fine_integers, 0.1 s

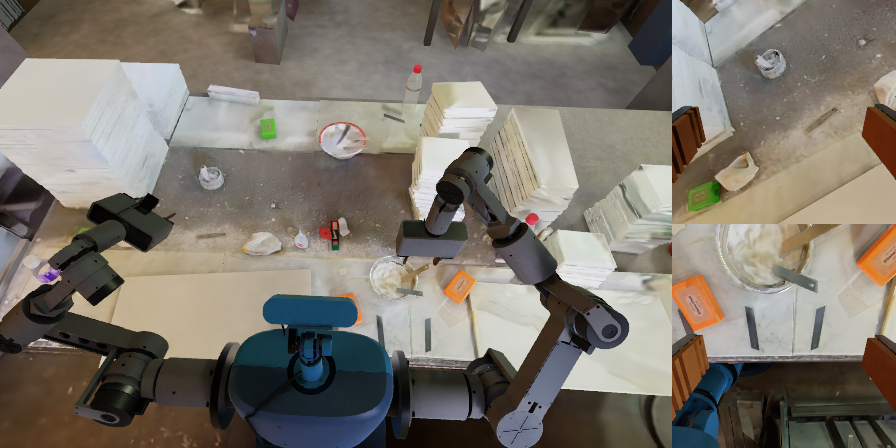R 294 -243 302, 3 -2 -100, -1 -100 2, 68. L 370 403 371, 77 0 -64, -35 -84 -41, 68. Camera -103 -46 1084, 53 2 -85, 4 -100 1
29443,-24303,30194,31249,-77,393,6800,36990,40297,37144,-25452,7419,-11874,6800

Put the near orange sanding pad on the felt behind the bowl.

31186,-19947,22827,30557,862,1586,6800,36982,40313,37135,-25453,7416,-11865,6800
